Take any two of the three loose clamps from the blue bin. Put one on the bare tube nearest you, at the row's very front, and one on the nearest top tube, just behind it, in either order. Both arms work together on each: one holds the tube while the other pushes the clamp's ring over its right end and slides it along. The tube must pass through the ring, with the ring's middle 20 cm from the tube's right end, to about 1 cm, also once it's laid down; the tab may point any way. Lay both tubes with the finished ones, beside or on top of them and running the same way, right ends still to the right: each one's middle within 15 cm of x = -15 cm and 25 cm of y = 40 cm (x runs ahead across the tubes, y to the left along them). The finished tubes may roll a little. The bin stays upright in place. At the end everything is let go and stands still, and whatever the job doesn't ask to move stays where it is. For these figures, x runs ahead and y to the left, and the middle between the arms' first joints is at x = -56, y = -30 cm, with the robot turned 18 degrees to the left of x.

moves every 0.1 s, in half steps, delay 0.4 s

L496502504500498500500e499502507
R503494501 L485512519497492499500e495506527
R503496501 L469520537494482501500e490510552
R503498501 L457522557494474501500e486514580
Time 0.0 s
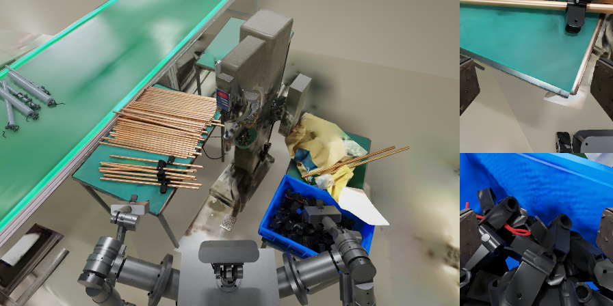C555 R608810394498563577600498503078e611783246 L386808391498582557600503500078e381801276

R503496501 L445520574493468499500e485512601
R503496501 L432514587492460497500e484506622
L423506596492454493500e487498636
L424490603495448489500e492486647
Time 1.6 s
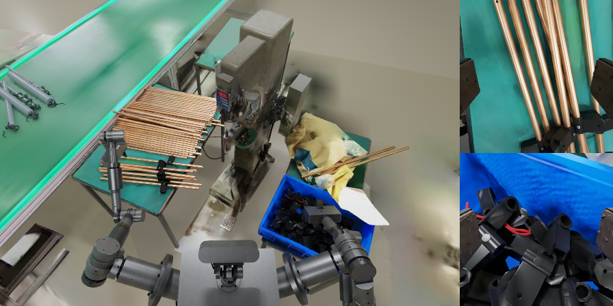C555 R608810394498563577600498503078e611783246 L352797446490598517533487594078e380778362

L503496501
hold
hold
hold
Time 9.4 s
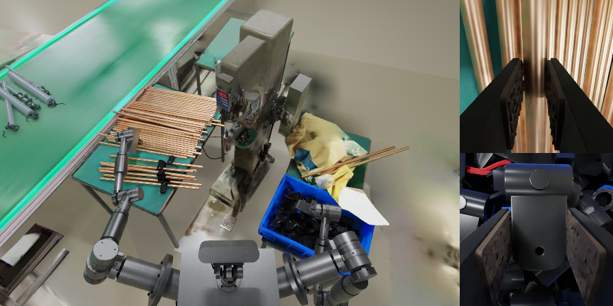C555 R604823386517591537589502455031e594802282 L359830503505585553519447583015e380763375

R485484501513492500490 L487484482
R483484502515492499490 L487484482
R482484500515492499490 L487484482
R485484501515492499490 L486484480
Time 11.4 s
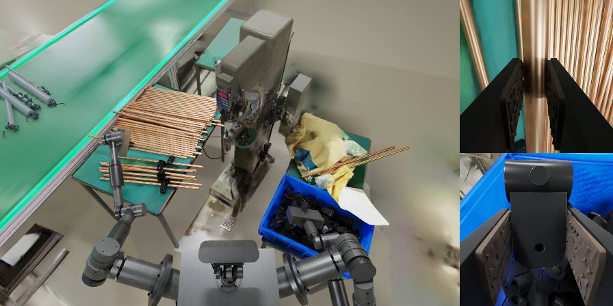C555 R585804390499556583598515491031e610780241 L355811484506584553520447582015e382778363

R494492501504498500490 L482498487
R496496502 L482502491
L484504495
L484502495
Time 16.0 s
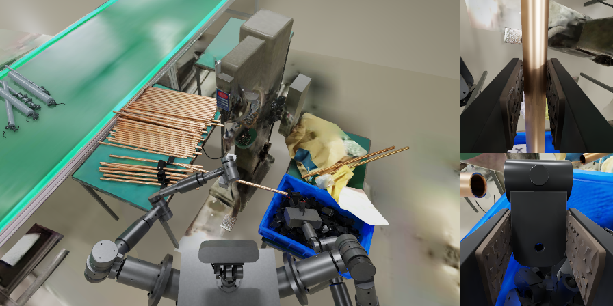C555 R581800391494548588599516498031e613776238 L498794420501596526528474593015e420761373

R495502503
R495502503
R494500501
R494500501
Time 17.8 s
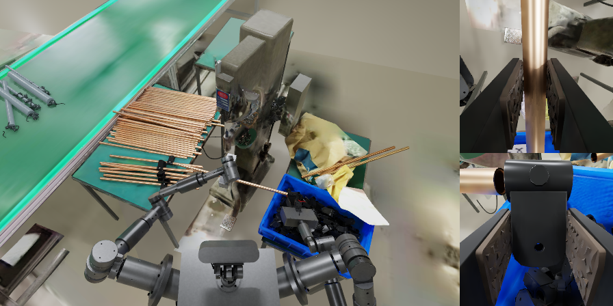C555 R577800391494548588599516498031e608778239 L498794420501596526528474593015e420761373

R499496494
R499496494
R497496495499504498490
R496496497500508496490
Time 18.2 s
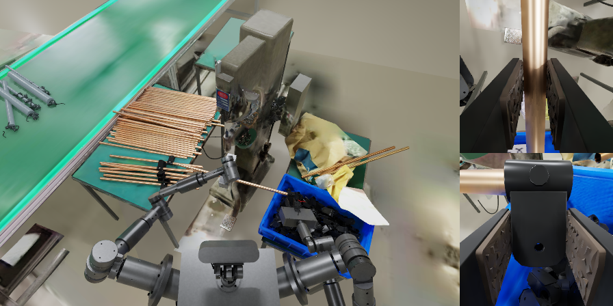C555 R575800391494548588599516498031e607778238 L498794420501596526528474592015e420761373

R496498497499512494490
R495498498496516493490
R496498500497510495490
R498498501497510495490
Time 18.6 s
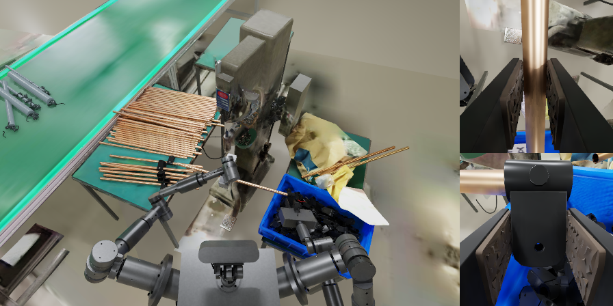C555 R575799390496548588599515496031e603777237 L498794420502596526529474592015e420761373

R496500500498514492490
R496500500499514494490
R497500499498508496490e489510510
R496500500498508496490e507522514
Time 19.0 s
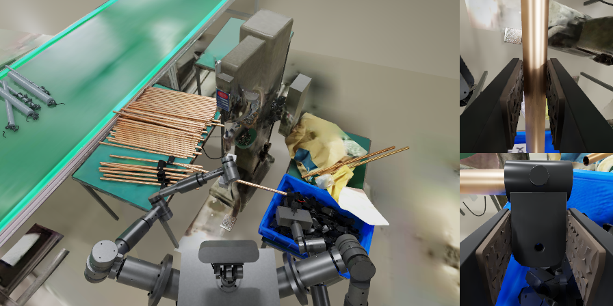C555 R574798390506549587599510487031e588774235 L498794420502596526528474592014e420761373

R495498503499508494490
R496500502497510495490
R495500503498508496490e495518518
R495500503e524534522
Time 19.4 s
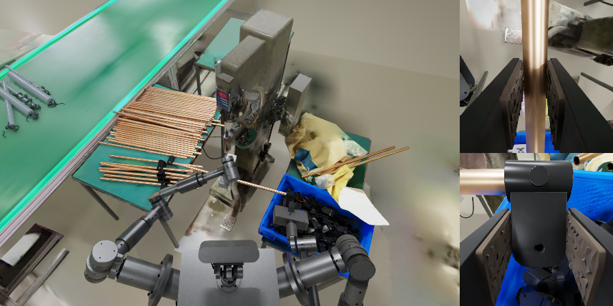C555 R573798389516550585598505479031e577772236 L498794419501597526528475592014e421761373

R494498505501502497490
R496498504499504498490
R495500503499504498490e524534526
R496500502e545544529
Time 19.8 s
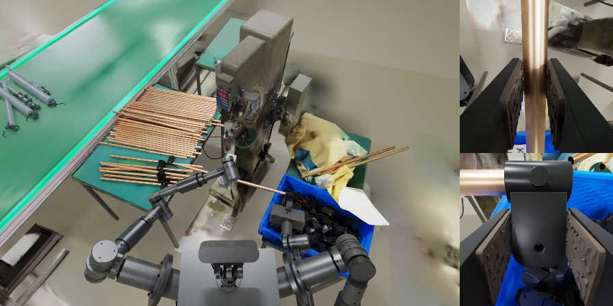C555 R572798390522550584596502473031e574774239 L498794419501597526528475593014e421761373

R497498504
hold
hold
hold
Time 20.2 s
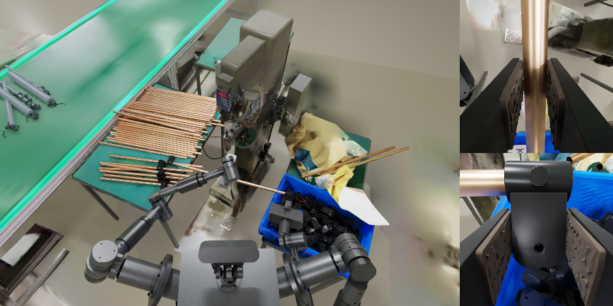C555 R571798390525550583596500471031e577779242 L498794420501597526528475593015e421761373

R496500500 L506500499
R492500502502502499490 L510500497
R485500505e525526523 L517500494
R479500508504500498490e536536531 L523500493
R477498512505498497490 L527500491
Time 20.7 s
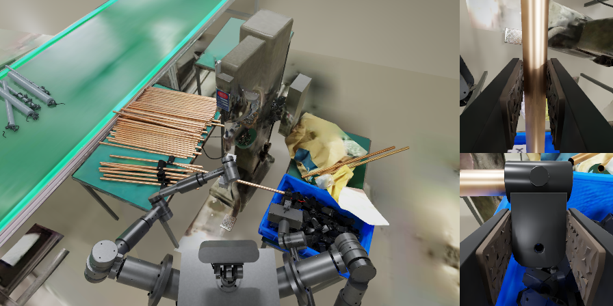C555 R571798391525550583596500471031e580782244 L498794420501597526528475593015e421761373

R478500509504498498490 L527500491e530500489
R479500506504500500490e520524526 L527500491e531502487
R479500506504500500490e528530533 L527500491
R478498511505498497490 L525498492
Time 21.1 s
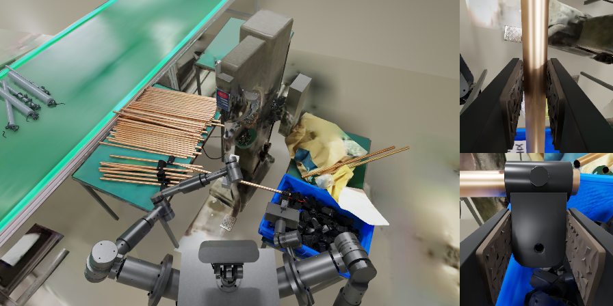C555 R567798392526548584596500470031e583786248 L502794418501597526528475593015e424760373

R478498509 L525498492
R479500508504500498490 L525500492
R478500509505500497490e518526536 L527500491
R478500509e526530543 L527500491
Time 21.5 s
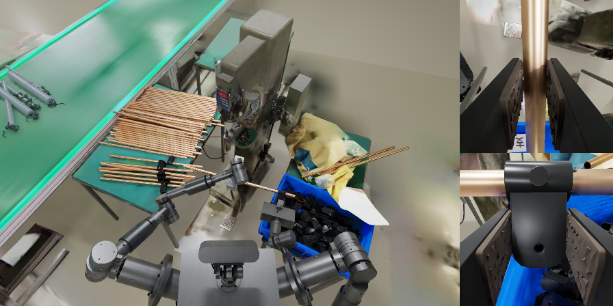C555 R563799393526545585596500471031e586790252 L507794417501597526528475593015e429760371

R478498509504500500490 L525500492
R479498506504500500490 L525500492
R479500506504500498490 L527498491
R478500509504500498490e511520537 L527498491
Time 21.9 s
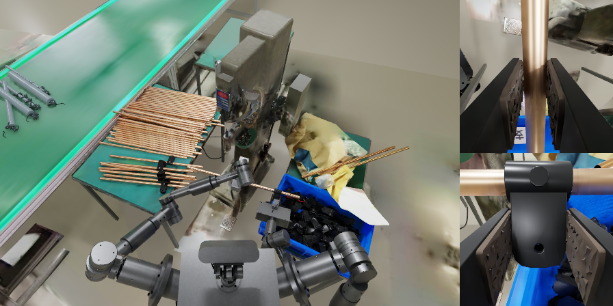C555 R558799395526543586596500471031e586793257 L513794415501597526528475593015e433758370

R479500508504500498490e519524542 L525500492
R487498506 L513500496
R488500504 L513500496
R485500505503500501490 L518500496
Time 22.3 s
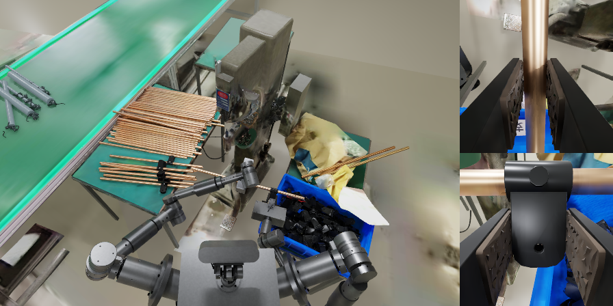C555 R554799396527540588596500471031e586795261 L519794413501597526528475593015e438756369

R490500503e515512526 L512498496
R495500503e519514529 L505498497
R496498504 L505500497
R496498502502500499517 L504500498
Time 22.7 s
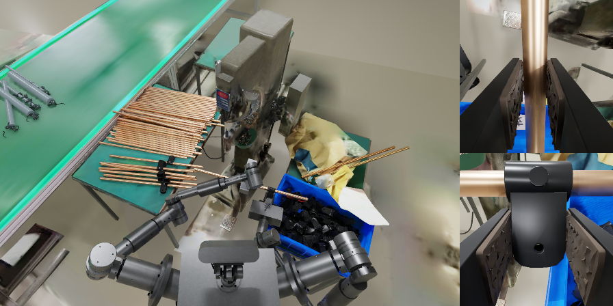C555 R551799397527539588596500470031e588798267 L522794412501597526528475593015e441754368

R498500501500500500517
R500500500500500500511
hold
hold
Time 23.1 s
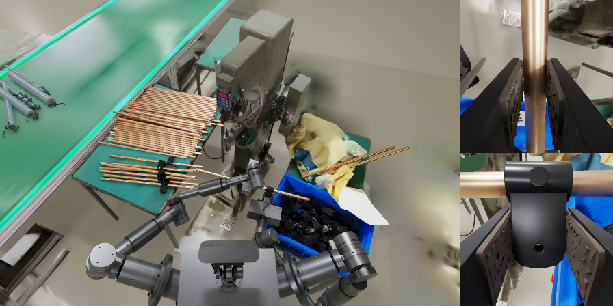C555 R549799398527537589596500471034e589800270 L524794412501596526528474593015e442754368

hold
R499494494 L500494500
R497488490 L500488500
R496486488e510506515 L501482502
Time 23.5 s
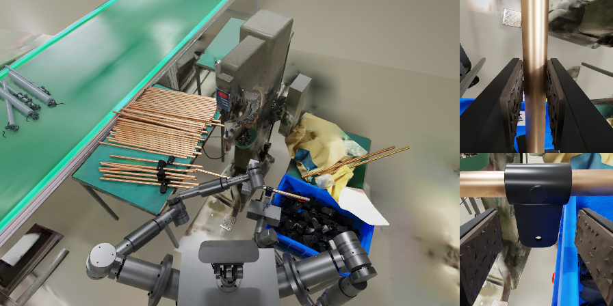C555 R549799398527537589596500471048e589800270 L524794412501596526528474593015e442753368

R496486487e512508519 L501480502
R496484487 L500480500
R496482487 L502480499
R496484488 L500482500
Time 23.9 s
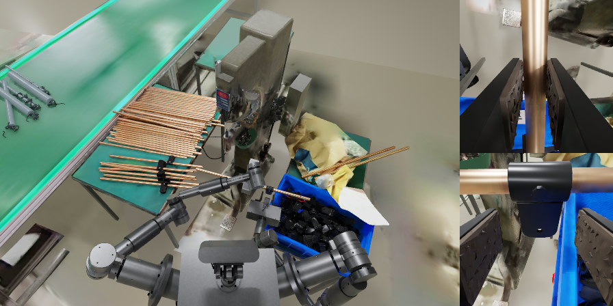C555 R549798397527538589596500470048e589800270 L524792412501596527528474592015e442753368

R497488490e507506514 L500484500
R497494495e508506516 L500492500e499486507
Le496490506
hold
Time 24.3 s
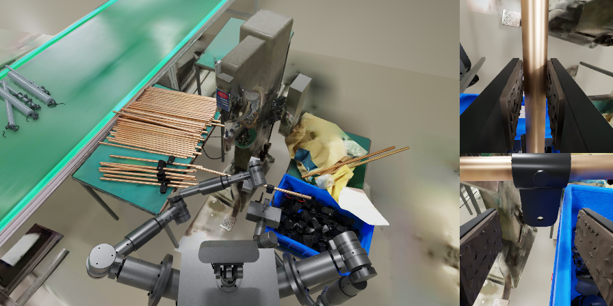C555 R547794394527537589596500471048e590801272 L524788412501596527528474592015e443750369

hold
hold
L496498502498502501490e500500500
L491498509e496504500
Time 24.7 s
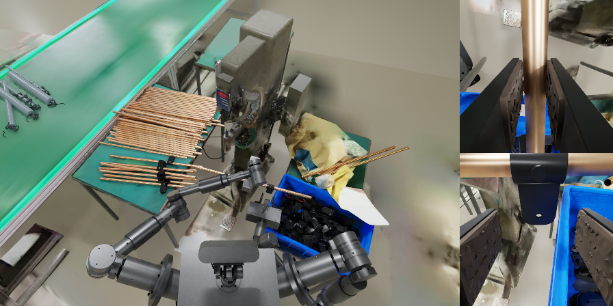C555 R547793393527537589596500471048e591801273 L524787411501597526528475593015e443749370

L483498515499506498490e487514502
L471498523498508496490e480524501
L458500532496508497490e476530501
L445502538496510497490e472536498
L431504545496510497490e467542496
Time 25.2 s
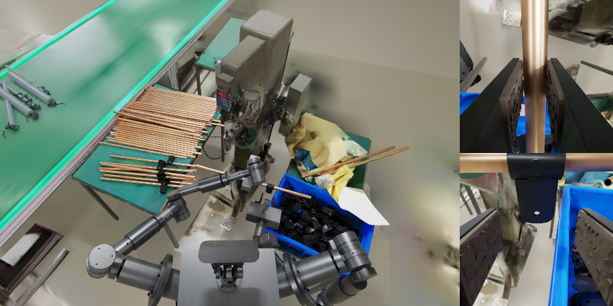C555 R547793393527537589596500471048e591801273 L523786413502597526530475592015e442749370

L416508551496508497490e461546493
L398514555497508499490e457552490
L378522556497506499490e454556485
L359528554497504499490e452558479
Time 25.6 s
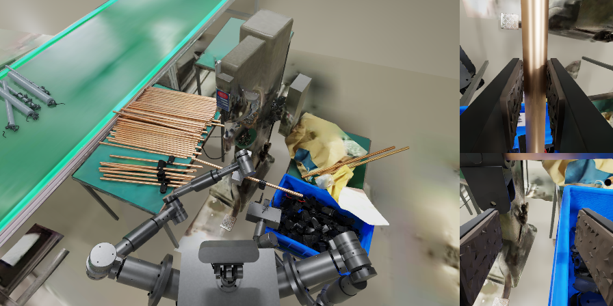C555 R547793393527537589596500471048e591801273 L514786420506597524537476590015e437756370

L341538548496500502490e450560476
L324548536495498503490e450558471
L308556523493496504490e449558465
L297562509490494507490e450556462
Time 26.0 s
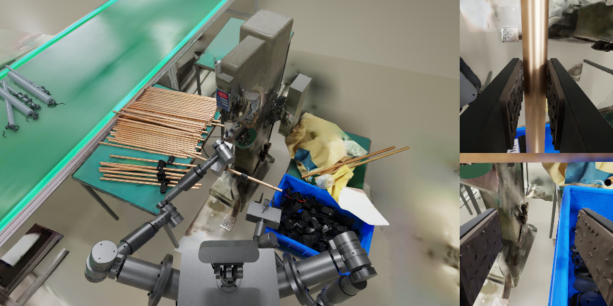C555 R547793393527537589596500471048e591801273 L490788432509597522543476587015e428767367

L291566487488494508490e453552459
L292568467488492508490e453550454
L295568447487490509490e456546452
L302566428483488511490e458542452
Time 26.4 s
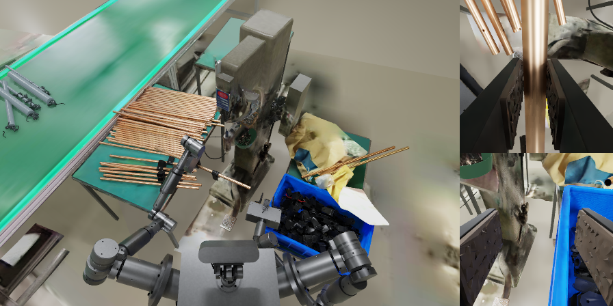C555 R547793393527537589596500471048e591801273 L451798440506598519543481588015e417779360

L314560413482488509490e461538452
L333552406484490508490e465534452
L351546402484490508490e469528455
L373538402483490506490e474524461
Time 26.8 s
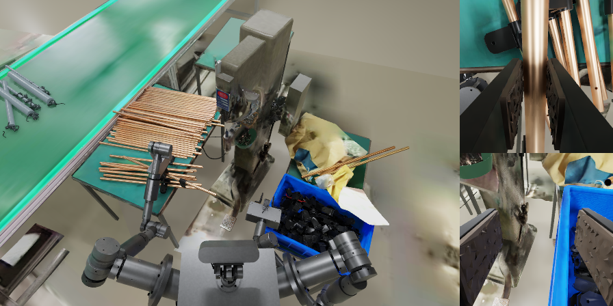C555 R547793393527537589596500471048e591801273 L407812432498599510540492591015e408789351

L398530410485492505490e479518466
L423522425488494504490e484514472
L446514444492494502490e488510481
L470508466494496501490e493506490
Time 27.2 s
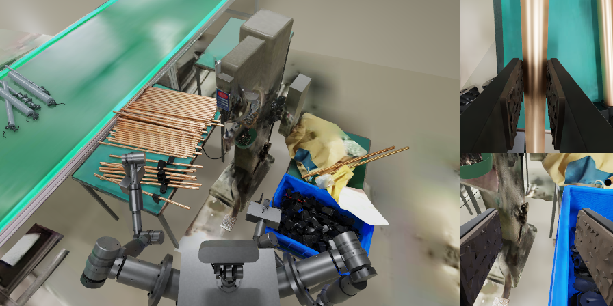C555 R547793393527537589596500471048e591801273 L372822412492600497533505594015e401796342

L489502487e496502497
hold
hold
hold
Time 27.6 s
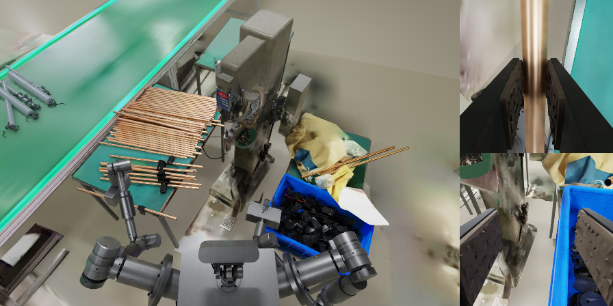C555 R547793393527537589596500471048e591801273 L357826398490599489529513595015e398799336

hold
R504500498 L500506500
R507500496498500501500 L500512500
R514502493494500501500 L500520500
R520504490492500502500 L500524500
R523506488493500504506e521502503 L499526498
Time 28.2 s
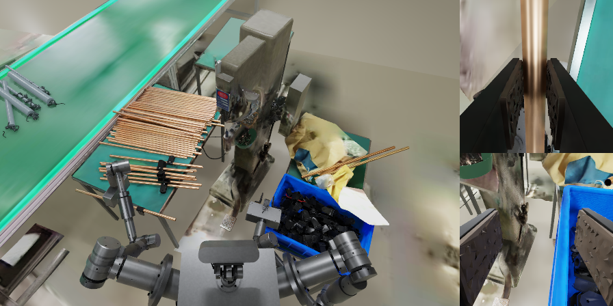C555 R547793393527537589596500471048e591801273 L356826397490599488528514595015e397799336

R526506489492500502506e524502504 L499526498
R524506490492500502505 L503520505
R523504488493500504500 L504516512
R525504488492500502500 L506510517
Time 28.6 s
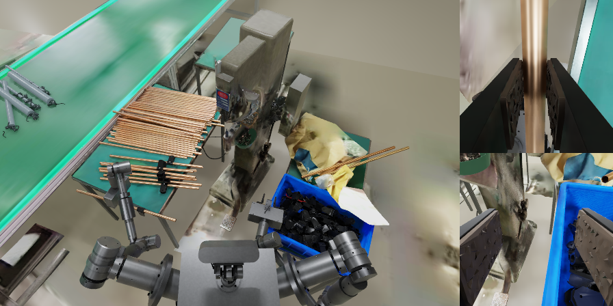C555 R550793391526541587596500471050e592801272 L356830397489599489528514595015e398799335

R526506489492500502500 L509504522
R524506490492500502506 L508502525
R523506488494500501506 L508502525
R523506488495500503500 L506502526
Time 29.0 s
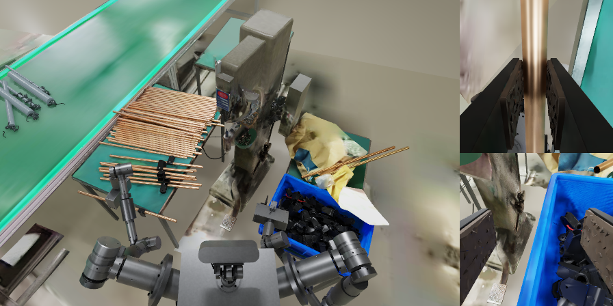C555 R555794389525547585596501471056e596800271 L356834398489599488528515595015e398800334

R525506488493500504500 L506502526
R525504488492500502506 L508502525
R526504489492500502506 L508502525
R524504490492500502505 L506506526
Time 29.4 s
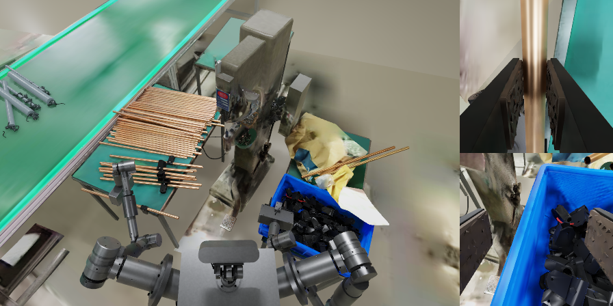C555 R560795387524551582596500471062e598799268 L358835403489599488528515595015e399798337

R523506488492500502500 L507508523
R523506488493500504500 L507508523
R525504488492500502500 L507510523
R523504488492500502506 L506512521
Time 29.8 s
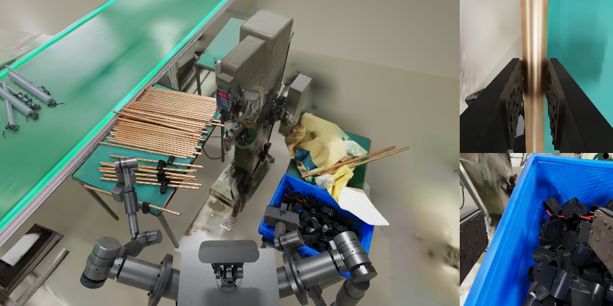C555 R566796384523557579596500471069e600798266 L360836408489599488528515595015e399797340

R522504489493500504506 L504512518
R518504491494500501500 L504512512
R514504493494500501500 L501510506
R513502494 L501508502
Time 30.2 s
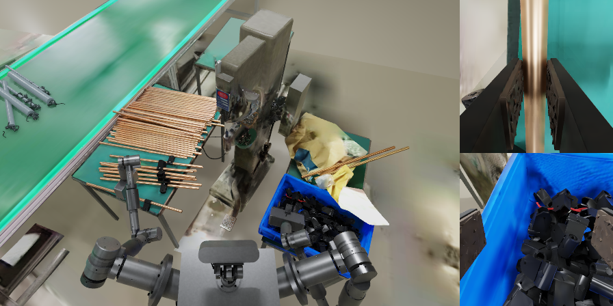C555 R571797382522562575596500472073e602797263 L361838413489599488528515595015e399795343

R511502495496500502500 L500506500
R511502495495500503500 L500504500500500500514
R511502495
R507502496496500500500 L500492500
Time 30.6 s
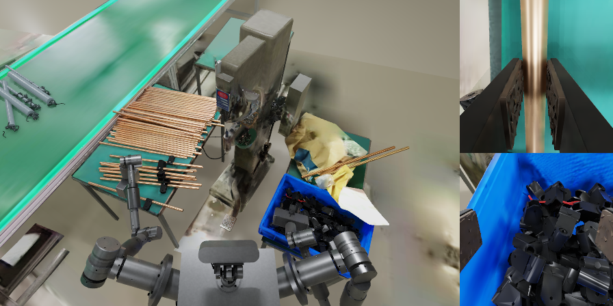C555 R574798380521565573596500472077e602796262 L362841416489599488528515595015e399795344

R508502498 L500484500
R506500499498500501500 L500482500
R504500498 L500484500
R504500498498500501500 L500484500
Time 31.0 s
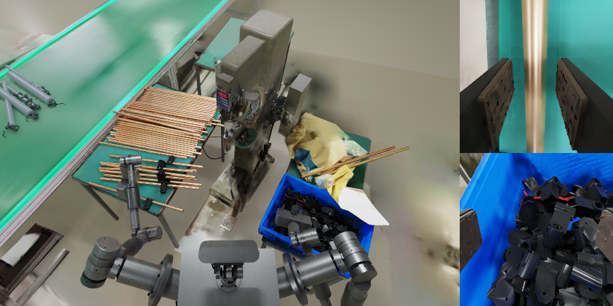C555 R577799379521568570596500472077e603796261 L362841416489599488528514595029e399795344

L500490500
R502500499 L501492502502500499529
R502502499498500501500 L500490500500500500529
R502502499 L500490500500500500511
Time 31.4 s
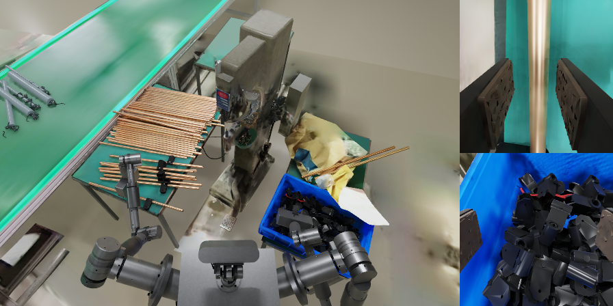C555 R578799378520569569596500472077e602796261 L362838415490599488528514595029e399794345

R502500499 L500490500
R502500499 L500492500
R502500499498500501500 L500492500500500500521
R504500498 L500492500500500500521
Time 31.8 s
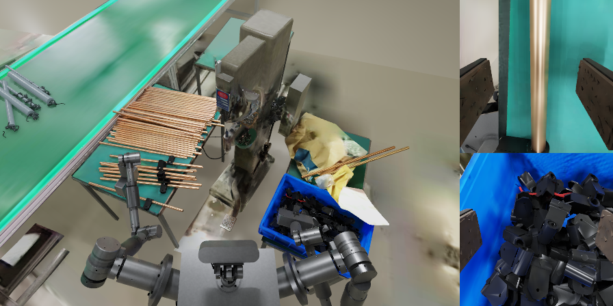C555 R578799378520570568596500472077e602796262 L362835416490599488528514595057e399794345

L500494500500500500505
L500494500
R502500499 L500494500
R504500498498500501500 L500494500
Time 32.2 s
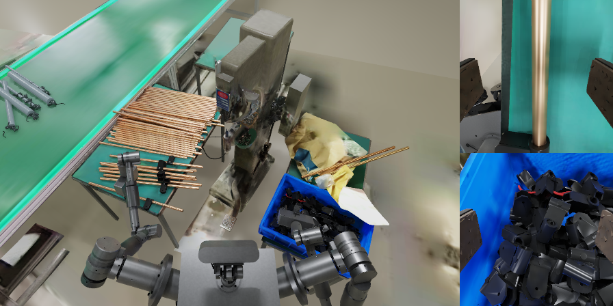C555 R579799378520571568596500471077e602796262 L362834416490599489528514595075e399794346

hold
R502502499
R504502498497500499500
R505500497
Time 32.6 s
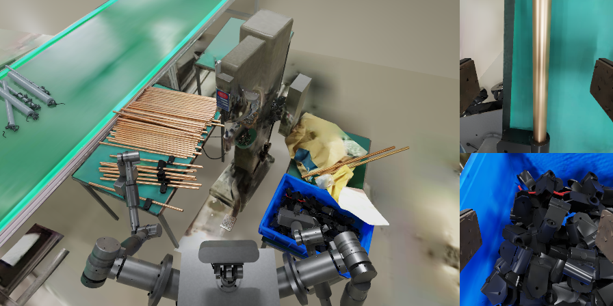C555 R579799378520571568596501471077e602796262 L362832416490599489528514595078e399793346

R505500497496500502500
R505500497
hold
R504500498498500501500
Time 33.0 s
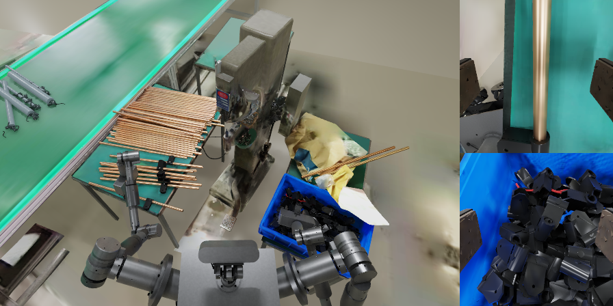C555 R580800377520572567596500471077e601796262 L362832416490599489528514595078e399793347

R505502497
R504502498498500501500
R504500498
hold
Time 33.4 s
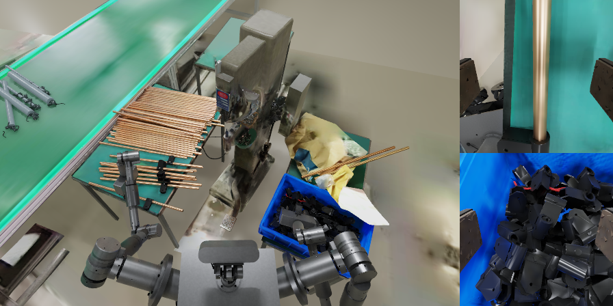C555 R581800377520573565596500471077e601796262 L362832416490599489528514595078e399793347

hold
hold
hold
hold
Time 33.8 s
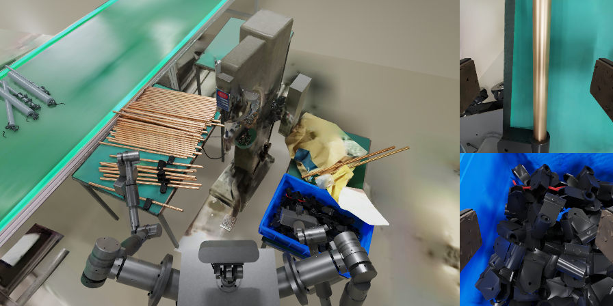C555 R581800377519574565596501471077e601796262 L362832416490599489528514595078e398793347

L499488530506500499500e490490516
L497452602520498495500e469462555
L496404672534494488500e450426594
L497366698540490482500e441402605
L497360671537490480500e444402590
L498396608524494486500e463430556
L499456543511498495500e485470523
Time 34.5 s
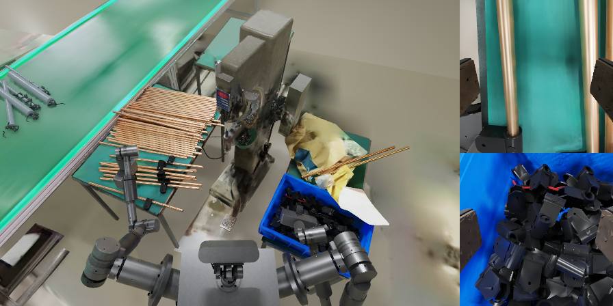C555 R581800377519574565596501471077e601796262 L362825430493600498527504596078e394788354

L497492508
hold
hold
hold
